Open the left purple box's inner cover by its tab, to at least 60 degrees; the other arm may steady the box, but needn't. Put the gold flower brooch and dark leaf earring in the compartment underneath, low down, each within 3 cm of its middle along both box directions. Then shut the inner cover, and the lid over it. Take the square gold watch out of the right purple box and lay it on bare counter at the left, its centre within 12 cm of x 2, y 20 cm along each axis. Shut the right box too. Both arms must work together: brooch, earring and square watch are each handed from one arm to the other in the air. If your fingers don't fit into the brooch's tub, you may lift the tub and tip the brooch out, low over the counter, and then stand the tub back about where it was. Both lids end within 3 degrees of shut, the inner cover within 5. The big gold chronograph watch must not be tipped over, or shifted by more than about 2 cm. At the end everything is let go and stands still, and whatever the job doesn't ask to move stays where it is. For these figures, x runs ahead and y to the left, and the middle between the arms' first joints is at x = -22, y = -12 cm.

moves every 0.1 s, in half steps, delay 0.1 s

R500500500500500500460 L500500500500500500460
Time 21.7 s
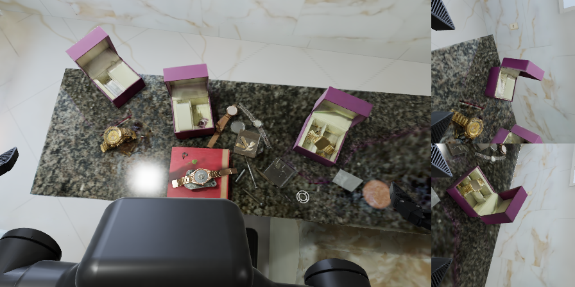C573 R601647278476558578596502528103e576656181 L383646302540558571587499451104e385656201

R500500500500500500460 L500500500500500500460
R500500500500500500460 L500500500500500500460
R500500500500500500460 L500500500500500500460
R500500500500500500460 L500500500500500500460
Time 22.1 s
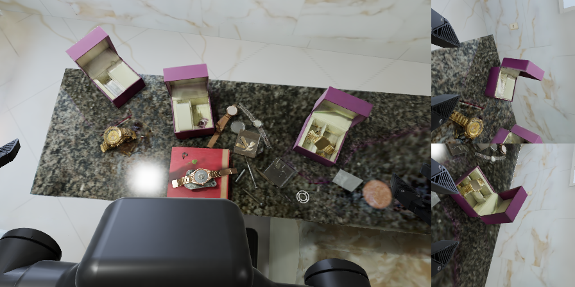C573 R601647278476558578596502528062e576656181 L383646302540558571587499451061e385656201

R500500500500500500464 L500500500500500500465
R500500500500500500478 L500500500500500500478
R500500500500500500490 L500500500500500500490
hold
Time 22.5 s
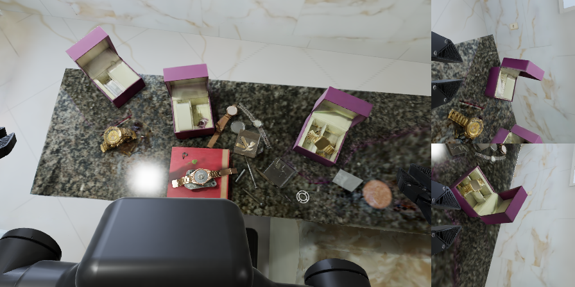C573 R601647278476558578596502528023e576656181 L383646302540558571587499451023e385656201

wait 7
L500500502e500500500
L503500508e498500502
L506500515502502500500e499502506
L509500525506502501500e499504510
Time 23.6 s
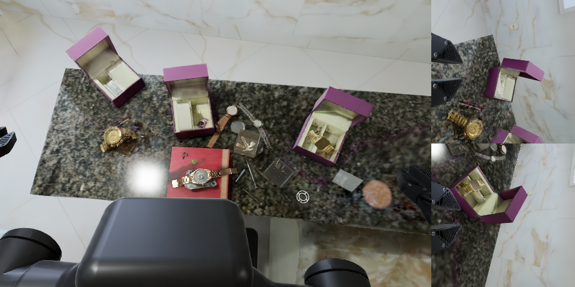C573 R601647278476558578596502528021e576656181 L383646303540558571587499451021e385656201

L513500533506502501500e498504512
L518500540506504499500e494504517
L523498547508504499500e493504521
L525496551510504499500e495506523
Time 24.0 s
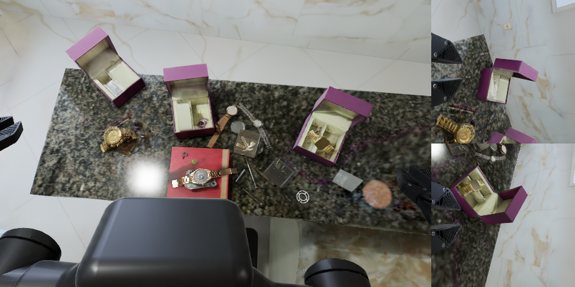C573 R601647278476558578596502528021e576656181 L386646310541554573587502450021e384657204

L530494555510504499500e495506525
L534494560512502498500e494504527
L541490563512502498500e492504529
L545490565512502498500e490504534
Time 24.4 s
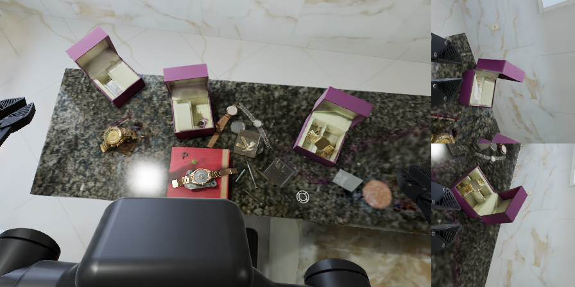C573 R601647278476558578596502528021e576656181 L392645322542548577586505449021e383658209

L549486566514502496500e491502536
L553486563511502494500e491502536
L555486563511502494500e489500538
L559484561511500494500e491500538
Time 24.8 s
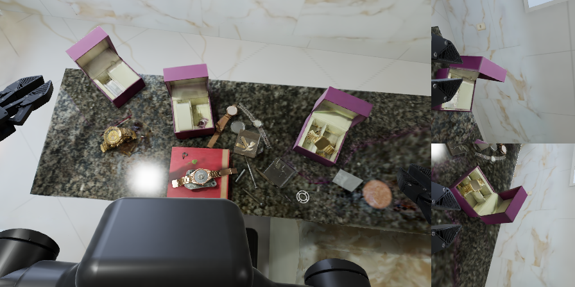C573 R601647278476558578596502528021e576656181 L402643335544540581586507450021e381658216

L560486556509498493500e491498540
L560484554507498493500e489496540
L559488550505498491500e490496542
L559488546505496491500e491496540
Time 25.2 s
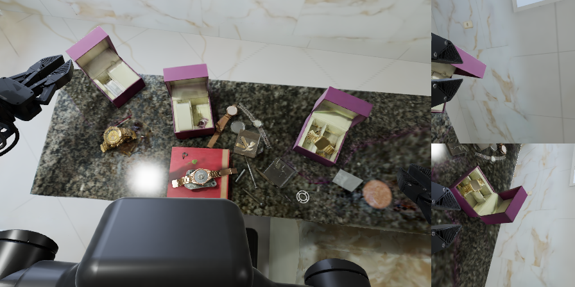C573 R601647278476558578596502528021e576656181 L413640347544533584588505453021e379658223

L556494543503494492500e493494537
L555498537501494492500e493492537
L551504531497492492500e493492537
L546508526495490495500e493490535
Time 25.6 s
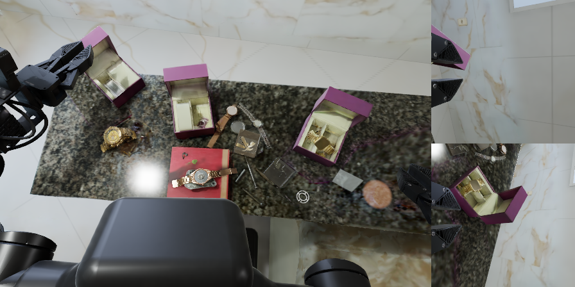C573 R601647278476558578596502528021e576656181 L424640355540529587591499458021e378657230

L541512521493490495500e493490535
L536520515491490495500e492488533
L530524514490488497500e492488531
L525530509486488500500e492488531
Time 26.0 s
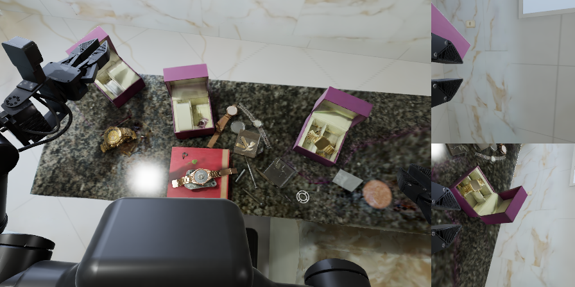C573 R601647278476558578596502528021e576656181 L431644359534533588594493467021e376655237

L521532503486488500500e494488529
L514532500486488502500e493488525
L509538495484488504500e493488523
L505538493485488506500e493488523
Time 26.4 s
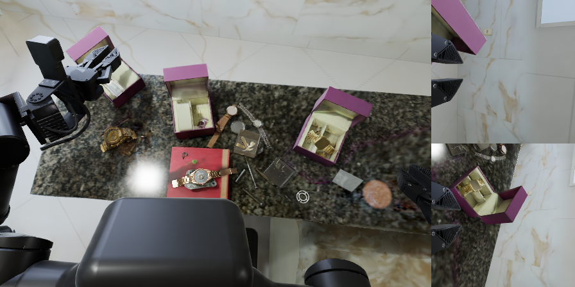C573 R601647278476558578596502528021e576656181 L435651359525543587597491477021e375652242

L501538490485488506500e495488521
L496536488485488506500e494488517
L494536487485488508500e494488517
L492532485487490508500e496490515
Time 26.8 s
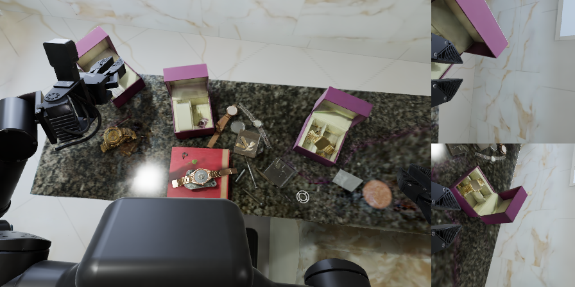C573 R601647278476558578596502528021e576656181 L434660357514554583599493488021e374650246

L492528485489492508500e495492511
L490526487489492508500e497492510
L492522487491494505500e497492510
L493514491493494505500e497494506
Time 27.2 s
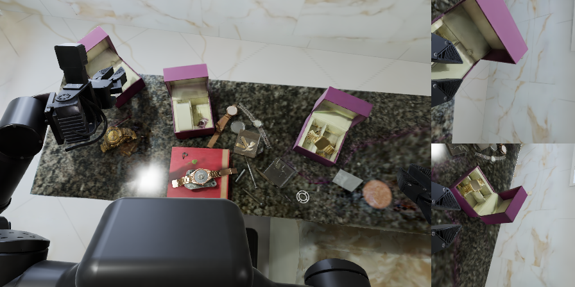C573 R601647278476558578596502528021e576656181 L432666353506561579600497494021e374649248

L493512493495496505500e499496506
L495506497e499498504
L498502498e498498500
hold
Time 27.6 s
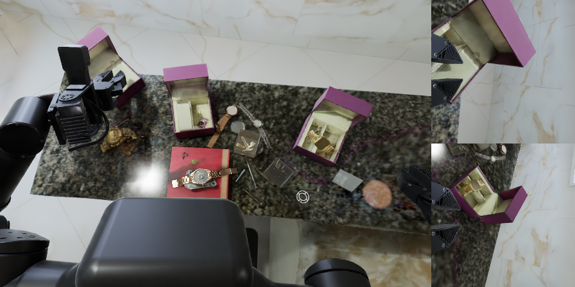C573 R601647278476558578596502528021e576656181 L431668352503564577600500497021e373648249

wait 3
L495502511
L491506521
L489506524
L491506523
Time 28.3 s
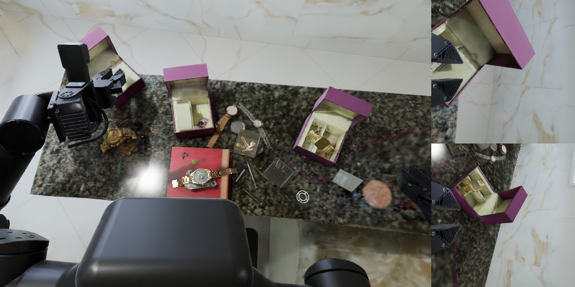C573 R601647278476558578596502528021e576656181 L430668355503564577600500497021e373648250

L491508525
L493506523
L495506521
L495506521
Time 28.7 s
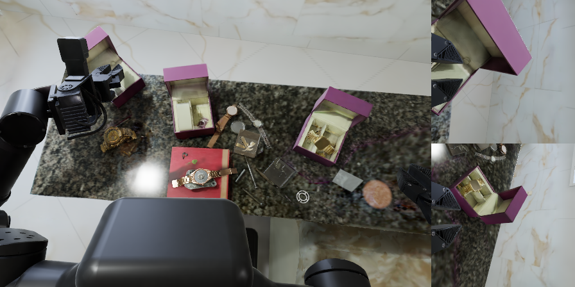C573 R601647278476558578596502528021e576656181 L428670359503564577600500497021e374647252

L493506521
L496504515
L496504515
L498504514
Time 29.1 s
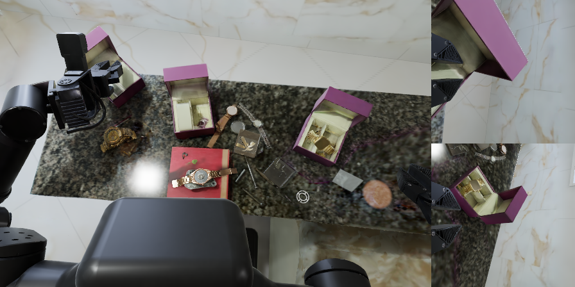C573 R601647278476558578596502528021e576656181 L427671363502564577600500497021e374647253

L496504515
L498504514
L498504512
L499502508
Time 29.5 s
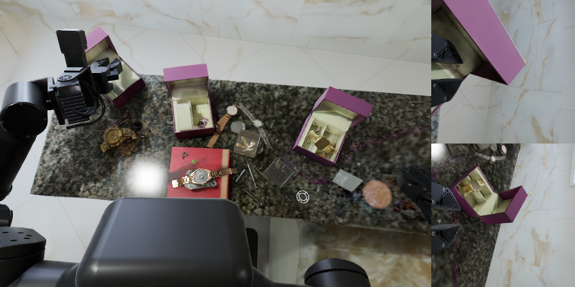C573 R601647278476558578596502528021e576656181 L426672365502564577600500497021e375647254

L499502508
L499504508
L499504508
L499504506
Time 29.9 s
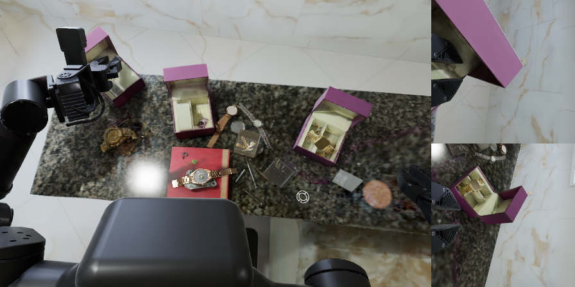C573 R601647278476558578596502528021e576656181 L425672367502564577600500497021e375647255

L499504506
L499504506
L501504506
L501504506
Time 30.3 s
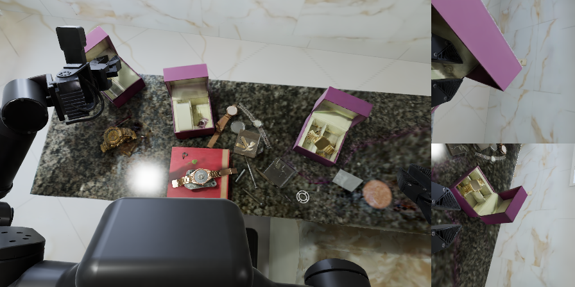C573 R601647278476558578596502528021e576656181 L425673368502564577600500497021e375647256

L501504504
L501502504
L500504502
L500504502
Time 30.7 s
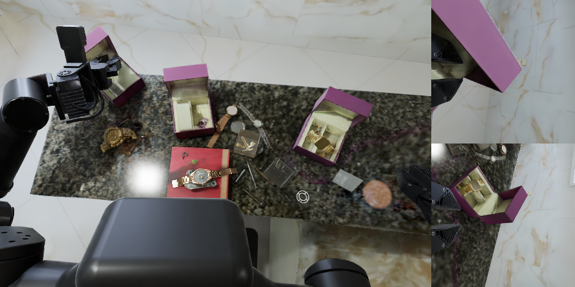C573 R601647278476558578596502528021e576656181 L424673369502564577600500497021e375647256

L500506502
L500508502
L500508502
L500510500
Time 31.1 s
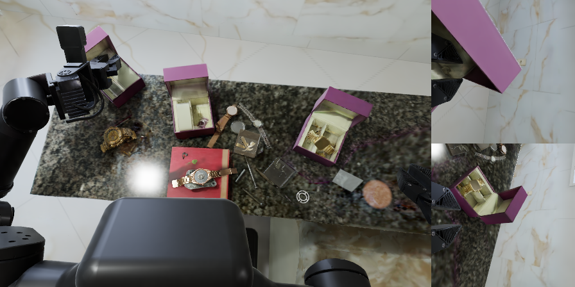C573 R601647278476558578596502528021e576656181 L424673370503563577600500497021e375647256

L500512500
L500512498
L500510498496500501495
L500506498496500501495
